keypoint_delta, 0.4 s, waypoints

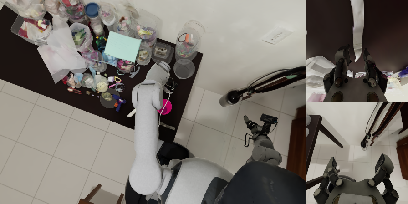R 604 959 63, 22 59 78, 96 0 -28, 121. L 49 1123 325, 2 100 2, -60 2 -80, 37. Camera 1151, 0 99 17, 100 0 0

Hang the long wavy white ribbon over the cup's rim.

L500520498502499504497499496
